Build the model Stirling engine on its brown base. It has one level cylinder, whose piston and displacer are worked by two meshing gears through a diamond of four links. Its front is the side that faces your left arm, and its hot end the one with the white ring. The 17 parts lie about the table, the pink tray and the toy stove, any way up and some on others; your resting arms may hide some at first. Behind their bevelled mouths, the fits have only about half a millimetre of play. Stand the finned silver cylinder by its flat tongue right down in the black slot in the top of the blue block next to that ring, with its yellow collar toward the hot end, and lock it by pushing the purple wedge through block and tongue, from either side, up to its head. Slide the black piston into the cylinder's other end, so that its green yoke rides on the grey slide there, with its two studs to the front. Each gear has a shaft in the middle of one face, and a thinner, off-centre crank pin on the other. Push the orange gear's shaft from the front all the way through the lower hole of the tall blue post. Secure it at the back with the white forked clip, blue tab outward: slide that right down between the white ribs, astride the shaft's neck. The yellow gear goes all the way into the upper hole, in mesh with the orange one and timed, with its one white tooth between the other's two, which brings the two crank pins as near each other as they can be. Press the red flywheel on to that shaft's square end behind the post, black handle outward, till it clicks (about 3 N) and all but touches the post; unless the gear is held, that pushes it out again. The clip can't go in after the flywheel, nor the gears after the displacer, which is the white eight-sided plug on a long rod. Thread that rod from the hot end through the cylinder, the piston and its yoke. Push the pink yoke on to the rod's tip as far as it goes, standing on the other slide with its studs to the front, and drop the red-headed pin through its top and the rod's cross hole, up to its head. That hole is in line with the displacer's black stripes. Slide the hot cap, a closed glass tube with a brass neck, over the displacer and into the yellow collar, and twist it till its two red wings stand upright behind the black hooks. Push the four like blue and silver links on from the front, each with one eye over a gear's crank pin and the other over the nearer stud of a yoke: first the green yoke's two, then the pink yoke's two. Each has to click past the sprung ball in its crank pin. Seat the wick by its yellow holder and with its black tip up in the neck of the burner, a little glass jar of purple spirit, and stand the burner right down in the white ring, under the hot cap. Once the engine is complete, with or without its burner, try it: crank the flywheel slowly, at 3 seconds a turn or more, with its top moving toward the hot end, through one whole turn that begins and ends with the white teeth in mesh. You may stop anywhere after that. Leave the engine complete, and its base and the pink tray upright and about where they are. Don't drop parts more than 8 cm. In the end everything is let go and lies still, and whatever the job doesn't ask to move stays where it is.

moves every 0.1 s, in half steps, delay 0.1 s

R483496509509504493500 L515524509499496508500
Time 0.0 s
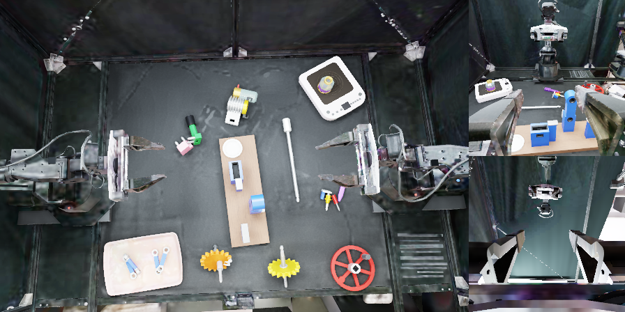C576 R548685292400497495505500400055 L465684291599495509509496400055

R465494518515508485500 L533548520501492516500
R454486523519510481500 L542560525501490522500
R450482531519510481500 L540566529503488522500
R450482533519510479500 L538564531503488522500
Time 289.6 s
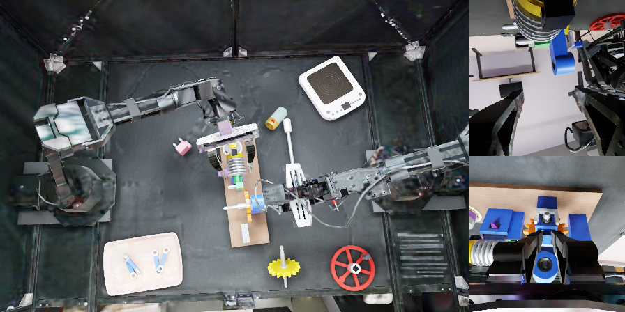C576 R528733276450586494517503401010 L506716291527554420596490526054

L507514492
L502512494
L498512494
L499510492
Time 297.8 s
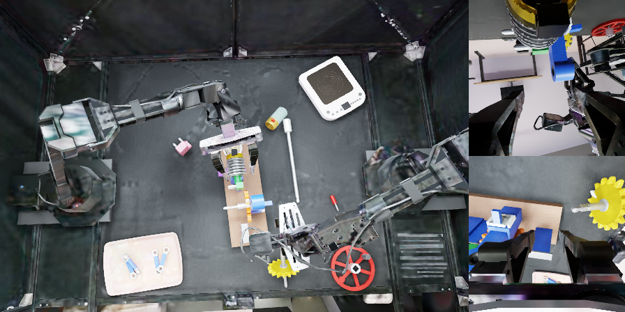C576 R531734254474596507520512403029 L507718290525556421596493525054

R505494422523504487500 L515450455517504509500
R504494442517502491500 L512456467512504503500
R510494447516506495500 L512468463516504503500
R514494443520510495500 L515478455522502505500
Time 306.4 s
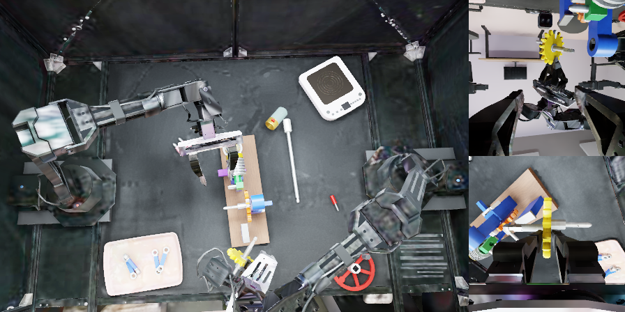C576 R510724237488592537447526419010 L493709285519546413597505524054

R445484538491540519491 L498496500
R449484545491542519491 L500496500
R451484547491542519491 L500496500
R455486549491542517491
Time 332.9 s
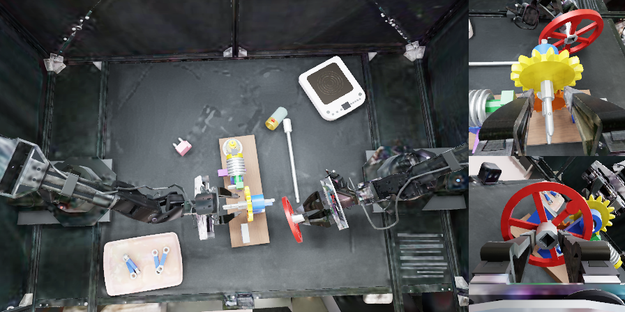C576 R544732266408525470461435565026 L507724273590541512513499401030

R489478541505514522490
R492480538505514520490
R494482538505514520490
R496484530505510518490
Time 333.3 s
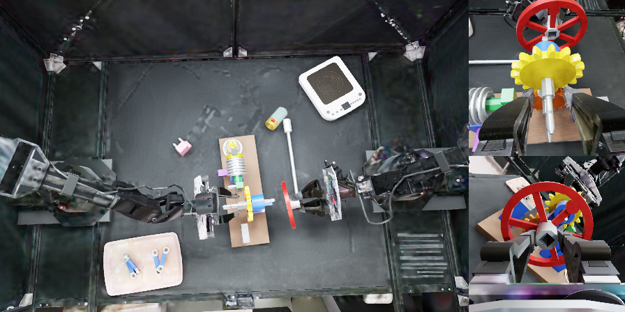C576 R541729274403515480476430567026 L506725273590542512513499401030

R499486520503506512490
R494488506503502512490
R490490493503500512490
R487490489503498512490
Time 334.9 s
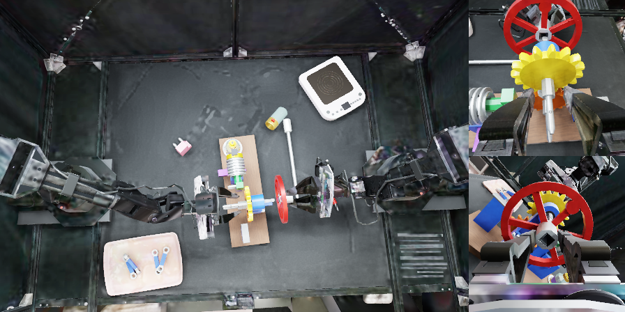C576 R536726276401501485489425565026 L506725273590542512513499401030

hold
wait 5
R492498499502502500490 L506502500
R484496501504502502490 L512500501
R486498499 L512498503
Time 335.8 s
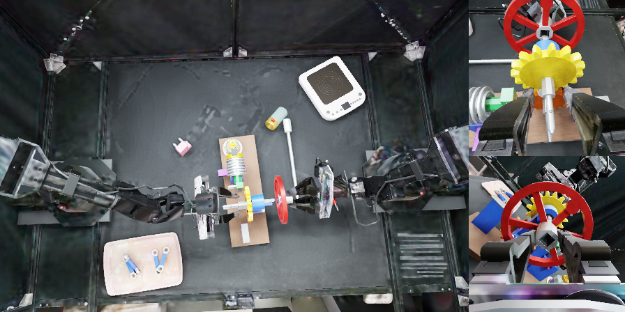C576 R536725276401500486491424564026 L506726273590542512513500401030

R492502499 L518490501
R498506502 L522488501
R498508502 L520488499
R498508502 L520488499
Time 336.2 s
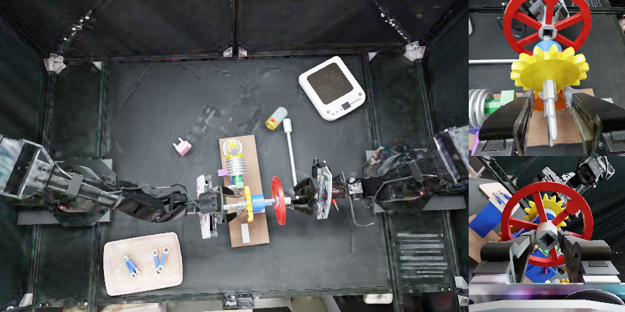C576 R534725275401499485492424564026 L508726273589543512514500401030

R498506502 L522490501
R500504502 L520488499
L514488501
L510488499
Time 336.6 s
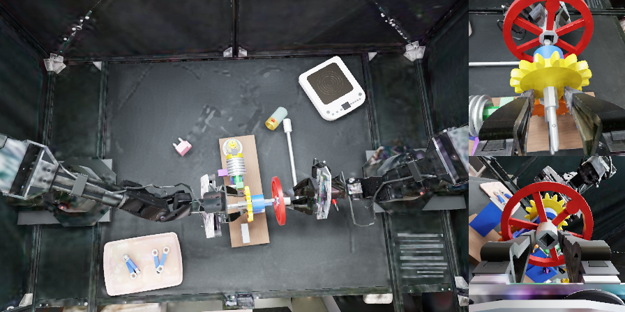C576 R534725275401499485491423564026 L510727274589543512514500401030

L508488499
L508488499
L506488498
L504490498
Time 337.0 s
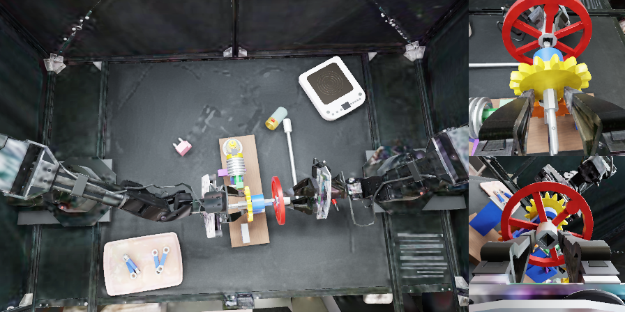C576 R534725275401499486491423564026 L511726274590543512513500401030

L504494498
L502496500
L502494500
R498500500500502500490 L502494500
R494500502 L502496500
R492500497 L502494500
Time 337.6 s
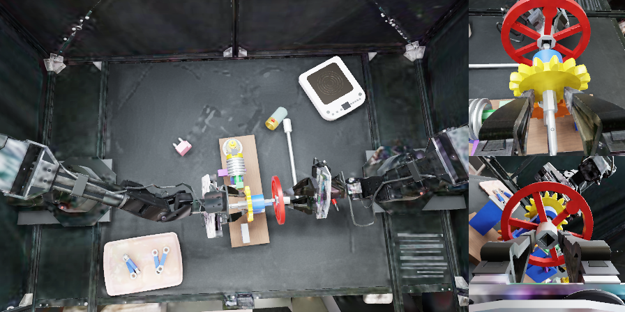C576 R534726276401500487492423564026 L511726274590543512513499401030

R490500497502500498490 L502496500
R488500495 L502494500
R484498497 L502496500
R484498497
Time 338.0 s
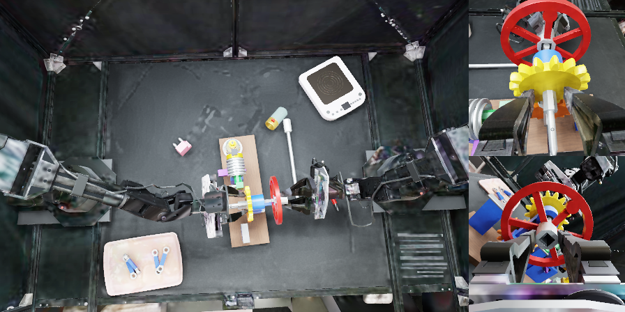C576 R532726275401501487491423563026 L511726274590543512513499401030

R486500497 L502496500
R484500497 L502496500
R486500497 L502494500
R486500497 L502496500
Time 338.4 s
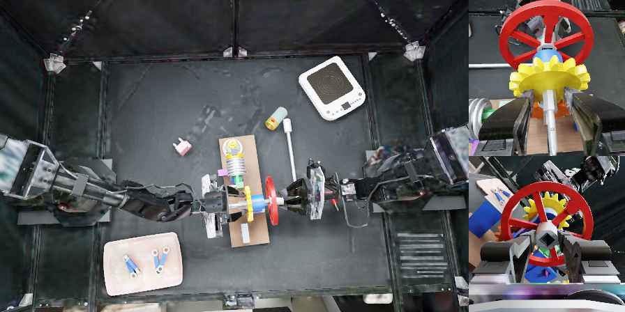C576 R530725275401501487491423563026 L511726274590543512514499401030

R484500497 L502496500
R486500497 L502496500
R486500497 L502494500
R484500497 L502496500
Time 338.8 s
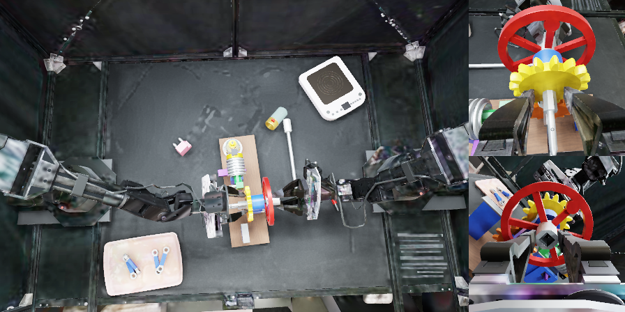C576 R527725275401501487491423563026 L511726274590543512514499401030

R486500497 L502494500
R492502497 L502494500
R494500498 L502496500
R494498498 L502494500
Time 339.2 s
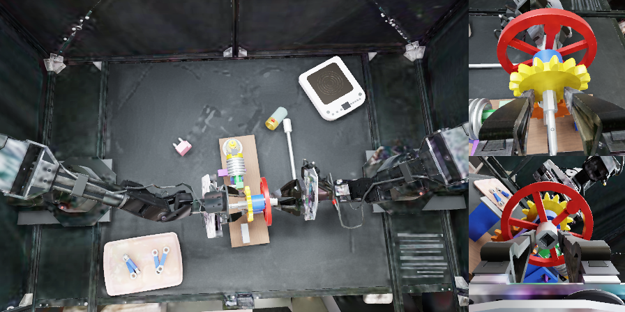C576 R526725275401501487491423563026 L511726274590543512514499401030

R500500500 L502496500
L502496500
L502496500
L502494500
R500500502500498502490 L500500500
R500502500500496502490 L498504500
R500502500500496502519
R500502502500498502519
R500502500498500500516
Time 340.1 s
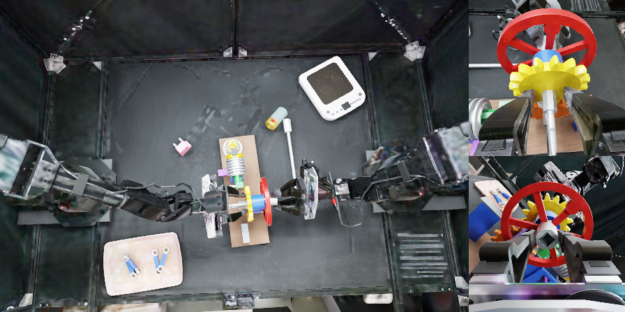C576 R526726275401499485491422562035 L511726274590542512514498401030

hold
hold
hold
hold
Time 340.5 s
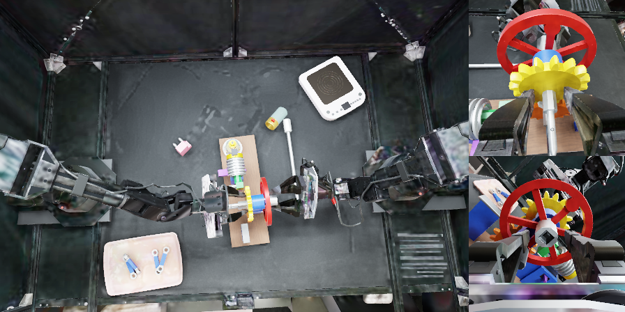C576 R526726275401499486492423563043 L511726274590542512514498401030

R520500501 L484494499
R536500502 L472488498
R542500505 L466486496
R538502506 L462492492
R532504506 L463498490
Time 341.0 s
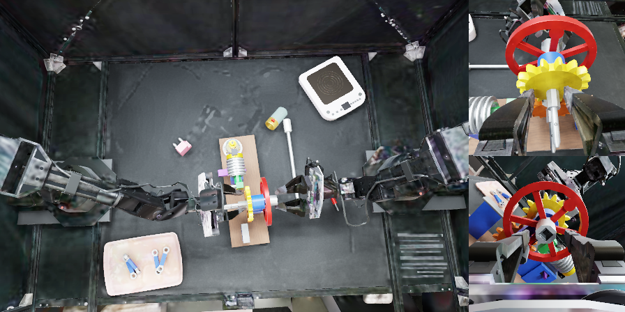C576 R530725275401499486492423563043 L509723275590541513515498401030

R528502504 L467498488
R526504504 L471500488
R522504503 L473502490
R522506505 L475502490
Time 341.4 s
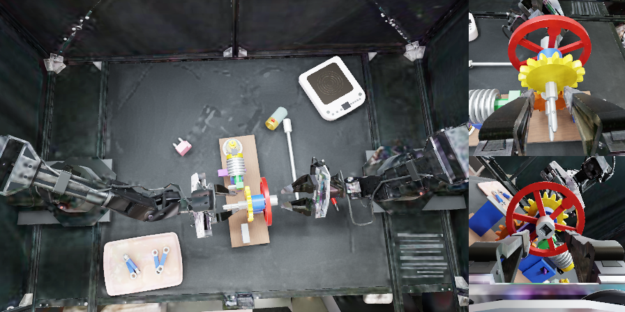C576 R534725276401498485492423563043 L505721274590541513515498401030

R522504505 L474504492
R520504503 L476504492
R516504503 L481508491
R510504503 L487510491
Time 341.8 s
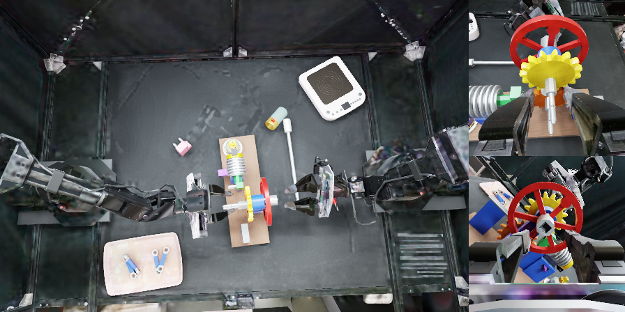C576 R536725276401498485492423563043 L502720274590541513515498401030

R510506503 L488510493
R508506503 L488512493
R508506503 L488512493
R506504502 L488514493
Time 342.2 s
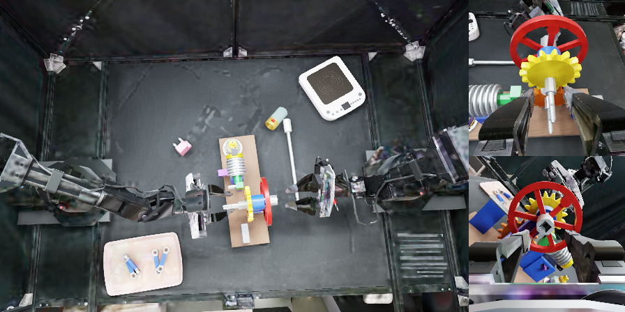C576 R536725276401498485492423563043 L502720273590541513515498401030

R504504502 L492508495
L494504496
hold
hold
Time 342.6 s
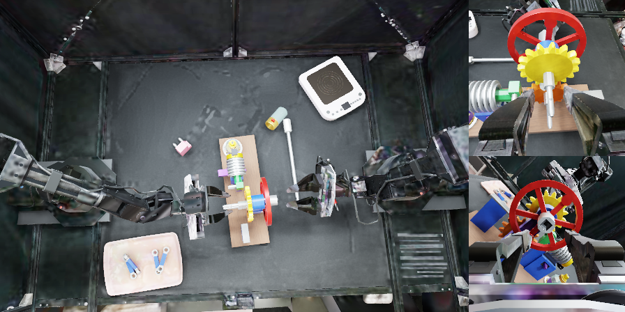C576 R537726277401499485492423563043 L501721273590542512514499401030

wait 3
L488498473500510502500
L476496444500520502500
L469492426500528500500
L467498424500530502500
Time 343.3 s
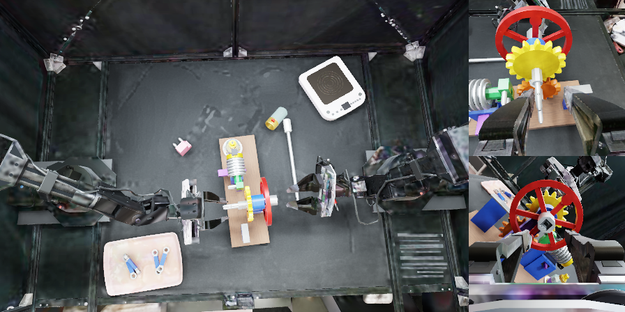C576 R537726277401499485491423563043 L498720267590542506507499400030

L467502422500532504500
L471504428500530504500
L469508428500530504500
L463510427502530506500
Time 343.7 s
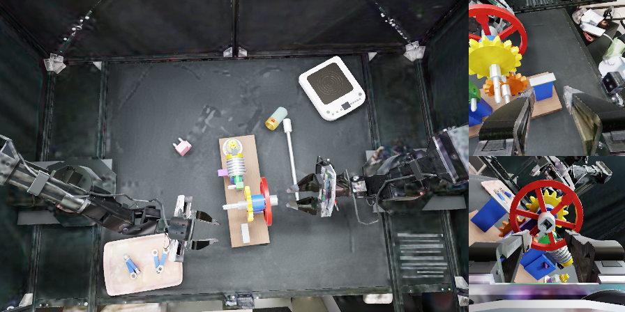C576 R537726277401499485491423563043 L493720253589543489488500401030

L464510432502528506500
L460512433502530506500
L456512433502532506500
L456514439504530506500
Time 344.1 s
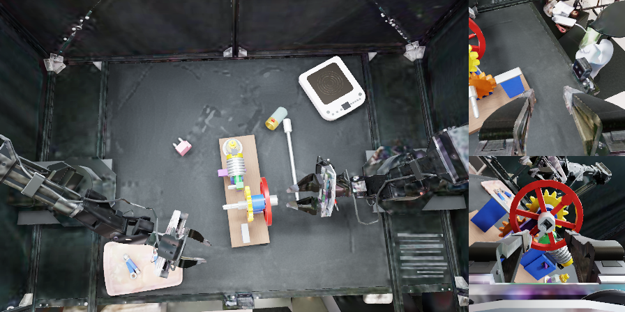C576 R537726277401499485491423563043 L486721241585546473470500405030

L452516441506530506500
L446518440505530508500
L451516447503526508500
L447520450505528508500
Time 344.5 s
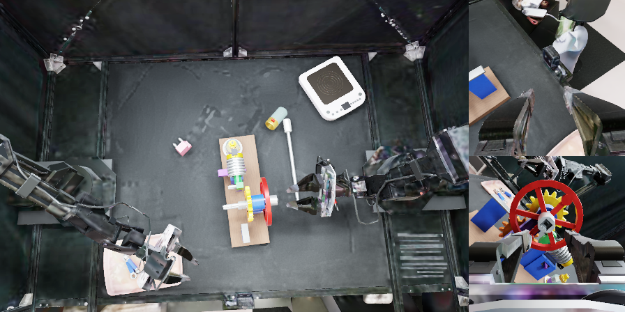C576 R537726277401499485491423563043 L478724230577550460452502412030

L441524452509530511500
L447520458509528509500
L442524462509526509500
L436526462511528509500
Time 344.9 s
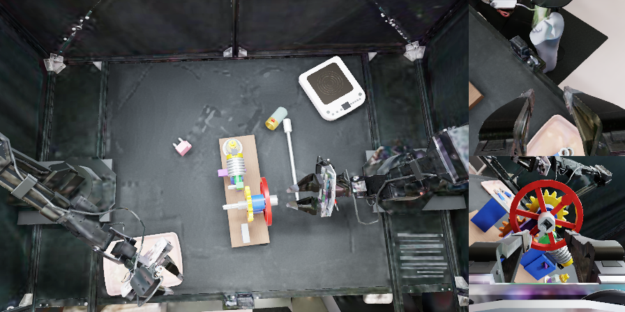C576 R537726277401499485491423563043 L468727222566556450438503422030

L442526468509526509500
L440526472511526511500
L435532476513528511500
L443528480513524509500
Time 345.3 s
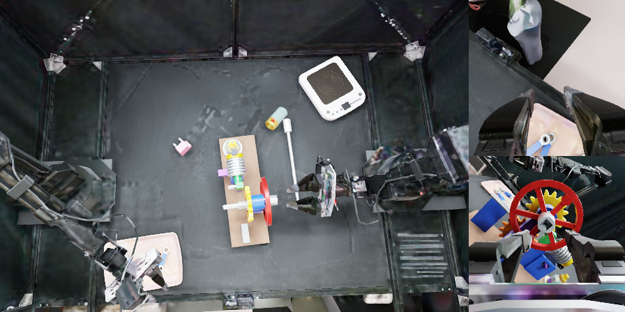C576 R537726277401499485491423563043 L457731216555563444426506433030

L439530486515524509500
L433534490519526511500
L444528492515522509500
L442532498520522505500
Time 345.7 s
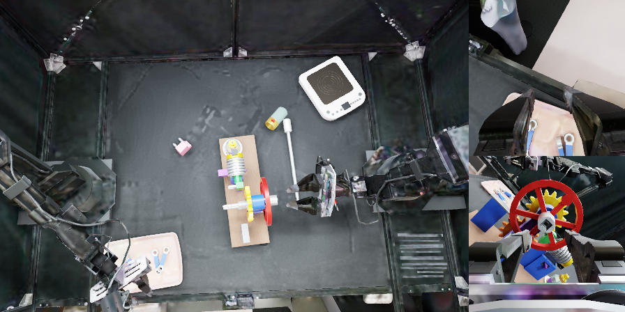C576 R537726277401499486491423563043 L446736213542570443415508447030

L436536504524524506500
L450530505520520503500
L451530511522522501500
L447534519528524502500
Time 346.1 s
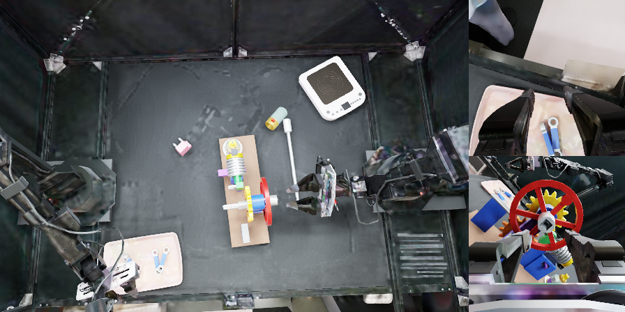C576 R537726277401499486491423563043 L436741213533578446409511461030

L440540526534526500500
L444538532536526496500
L455534539537524490500
L463532542537524488500
